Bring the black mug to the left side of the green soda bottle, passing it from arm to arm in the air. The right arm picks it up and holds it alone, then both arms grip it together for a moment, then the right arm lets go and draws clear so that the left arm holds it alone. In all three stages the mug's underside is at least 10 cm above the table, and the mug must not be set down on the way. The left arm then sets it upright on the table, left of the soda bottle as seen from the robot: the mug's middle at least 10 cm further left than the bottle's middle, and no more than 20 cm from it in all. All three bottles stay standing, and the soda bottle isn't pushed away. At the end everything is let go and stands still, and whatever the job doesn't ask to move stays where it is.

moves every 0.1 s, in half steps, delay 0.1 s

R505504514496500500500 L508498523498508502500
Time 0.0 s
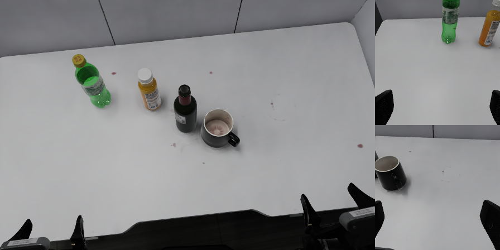C569 R572682279479544587598505521100 L429682265493553585600500508100

R508508527494500498500 L516496548494516503500
R510514545490498497500 L530496569491526507500
R513518559487500493500 L541496580491534509500
R510514553490500495500 L538496567493530507500
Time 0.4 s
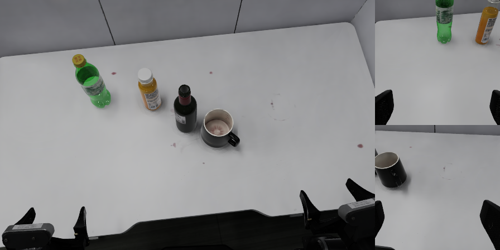C569 R573684283477550584597506523100 L432682273499557582600505498100

R503524558487500493500 L545498566492532505500
R494534566483500493500 L551496567489536507500
R494526552487500493500 L540492552494528503500
R482532549487498493488 L546488550496532506491
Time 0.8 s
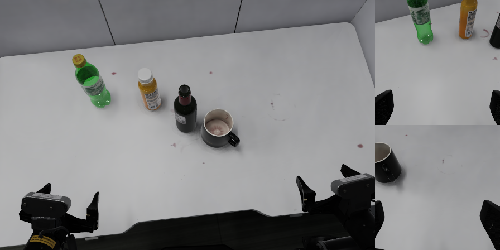C569 R573689292478559578597505523100 L439684282511563577598508479100

R470540550483498491488 L552490553494536505491
R477532540487500493494 L540490544496528504495
R469532537489502493489 L544490544496530506488
R457538534487500491489 L550492546492532505489
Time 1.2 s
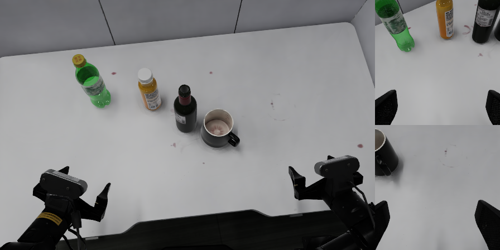C569 R568697298481569570597503524081 L446684289522568570591511461084

R462530527490498495494 L541492538494526503494
R456530526492500495489 L545494536494528505488
R446534525490496495489 L553494539492534505489
R454526520492498497494 L543494532494526503494
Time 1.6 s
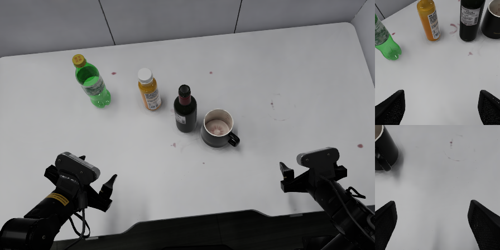C569 R562703300484575565597500524068 L452684294529572563585512448070

R446524524494498499490 L548494530492530505488
R436526525496498500490 L556498529487534507488
R446518522498498502495 L544498522490528505494
R442516525502498502490 L548500524488532505487
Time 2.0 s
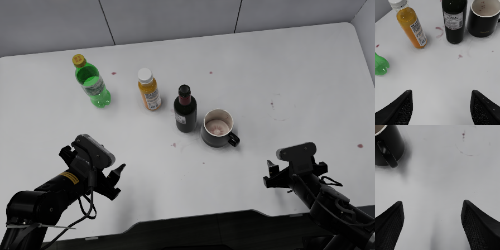C569 R555708303485578561597500524058 L459684300535577554574513434059

R433522530502496500490 L554500529485536507487
R444514525504498502495 L544496522490528503493
R440518527 L548496526488530505488
R441522527 L548494530488532505488
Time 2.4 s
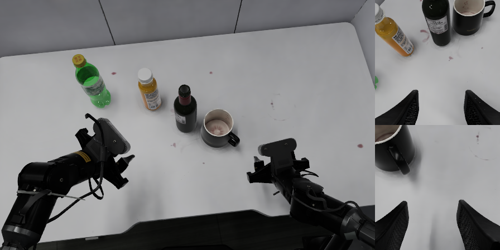C569 R546713307486578561597498524049 L465684305539582542561511422038

R446520525 L546494528488528505494
R454516522 L536494529492520501500
R462512519 L530492529494512499500
R468512517 L524492530496508500500
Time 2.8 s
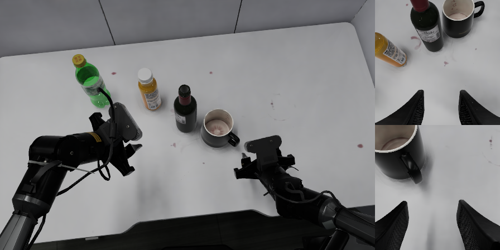C569 R541716309486578561597499524049 L469683310541584536553510416035

R473510516 L522492524496506500500
R477508514 L518494520496504500500
R479506510 L517494515496504500500
R481504510 L515496513
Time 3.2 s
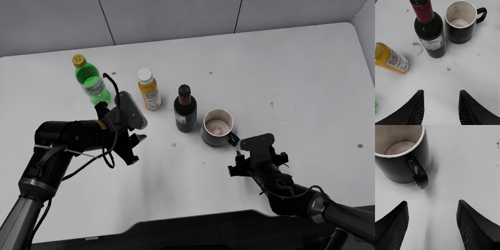C569 R538718311485577562597499524049 L472681315542584535552509415035

R481504510 L513498513
R481506510 L511498513
R483504509 L511498511496504500500
R485502507 L508500505
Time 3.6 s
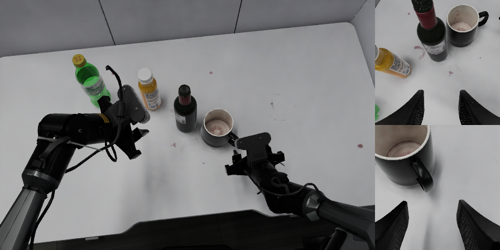C569 R536719312485577561597499525049 L473681317542584534551509415035

R488500505 L506500501
R490500503 L506500499
R490498503 L506500499
R492498503 L506500499
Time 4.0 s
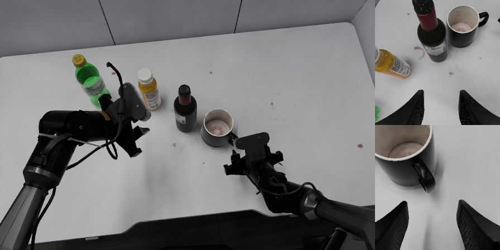C569 R536719312485577562597500525049 L473681318542584534551509414035

R494498503 L504500498
R496500502 L504500498
L504500498
hold
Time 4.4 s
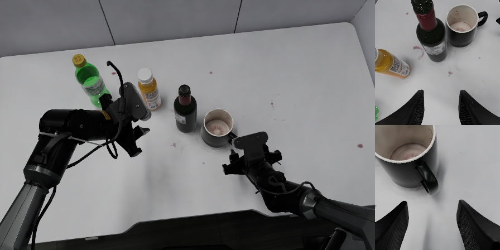C569 R535719312484577562597500526049 L473681318542585533550508414035

hold
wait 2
R497520514490498499500
R494536524482496496500
R494542526480494494500
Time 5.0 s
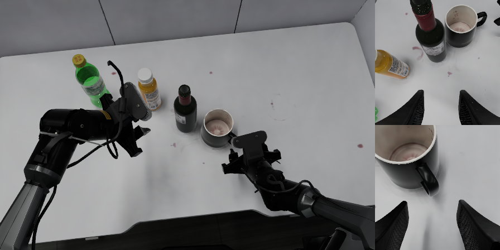C569 R534721314484579559596499527049 L474681317543584532550508414035

R496540522486496497500
R498532518490498497500
R499526516
R499520514
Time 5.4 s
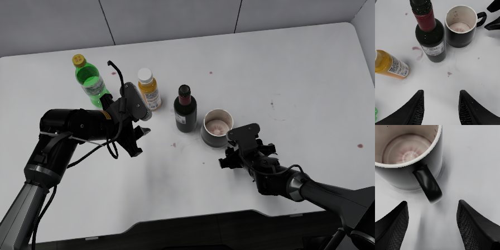C569 R533727317485584552596499529049 L474681317543584532550508414035

R499518512
R501516512498502502500
R501514514
R501514514496502500500
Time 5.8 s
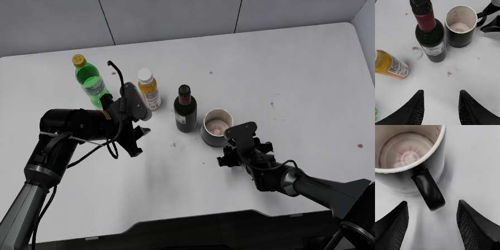C569 R533730319485584552596499530049 L474681317543584532550508414035

R501512510
R503506506498500500483
R504502502500502502483
R506502502500502500491
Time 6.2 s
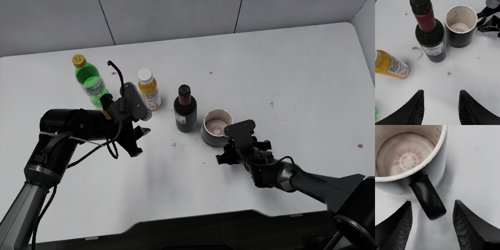C569 R532731320484585551596500530033 L474681317543584532550508414035

R506502502
R506502501
R506502501
R504500500500502500467
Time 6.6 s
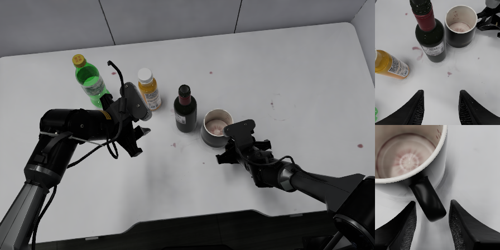C569 R532731320485585551596500529025 L474681317543584532550508414035

R504500500500502500467
R502500498500500500482
R500500498500500500487
R500500498500500500487
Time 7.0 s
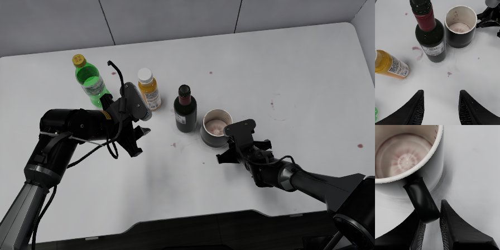C569 R532731320485585551596500529014 L474681317543584532550508414035

R502500498500500500487
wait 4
R499480494
R497460488
R486438453500488500490
R476422426502480502490
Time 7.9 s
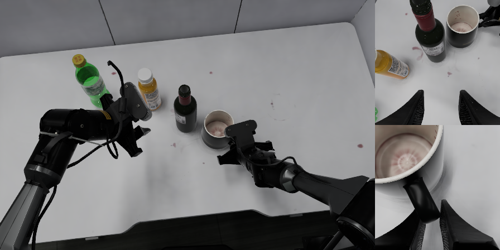C569 R533727315485586549595499530014 L474681317543584532550508414035

R443410419504466502490
R418406427504458504490
R391402455502454504490
R373394479503452508490
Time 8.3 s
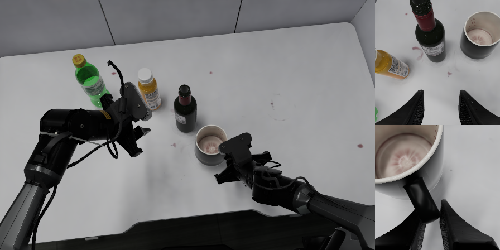C569 R523716304477587544587498550014 L474681317543584532550508414035

R364390498503454508490
R361396506503454508490
R381414510503466506490
R401428510503476506490
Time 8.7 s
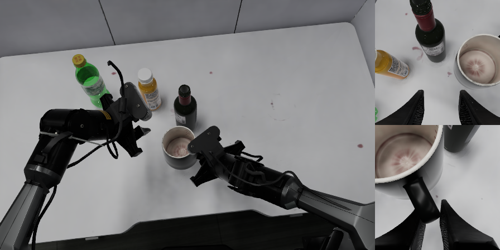C569 R506705305468587538575499566014 L474681317543584532550508414035

R435448507503488508490
R459462505503494508490
R474468504503496510490
R476470502503496510490
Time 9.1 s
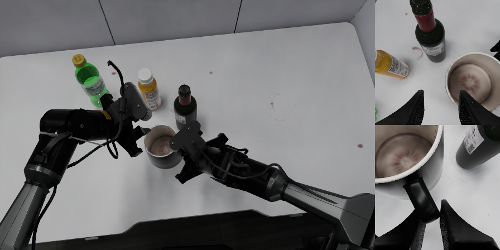C569 R501703305468588535572498569014 L474681317543584532550508414035

R476468504503496510490
R476466504505496510490
R480472504505498510490
R486482503503498506490
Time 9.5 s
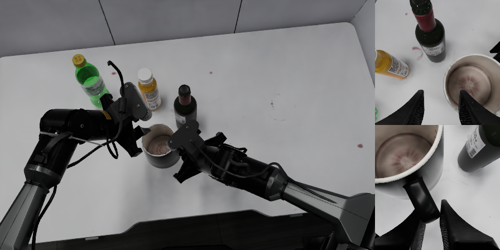C569 R499700306466587536572499570014 L474681317543584532550508414035

R490488501
R492490501
R496494500
R498496500
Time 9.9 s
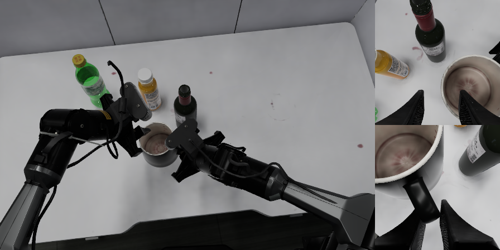C569 R498699306465586536571500570014 L474681317543584532550508414035

hold
hold
hold
L508520505496498506500
L515536509493498509500
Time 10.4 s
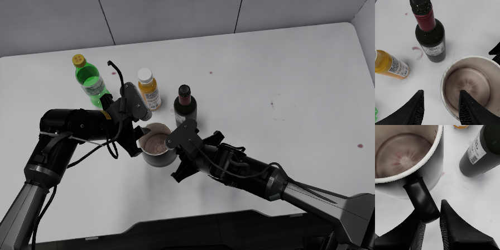C569 R498699306464586536571500570014 L475682317542585531549507413035

L515542513493498511500
L511540517497496510500
L506530519501496508500
L506524519503496506500
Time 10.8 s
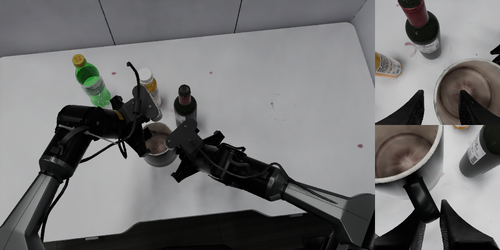C569 R498699306464586536571500570014 L478688319538588527549506413035

L505522514504496504500
L503520512
L501520510
L499524508500498504500
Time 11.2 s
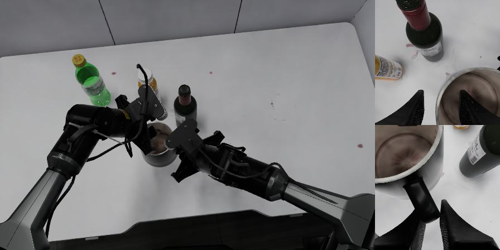C569 R498699306464586536571500570014 L479691320538588529550507413035

L501524508
L499520506
L498514506502498504465
L496508506502498504465
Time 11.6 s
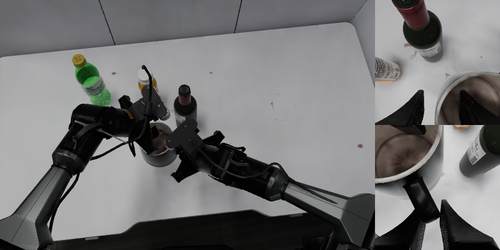C569 R498699306464586536571500570014 L480693320537589528549506413021

L494508503502498504480
L494506505502496502489
L496506506500492500490
L496506506500492498490
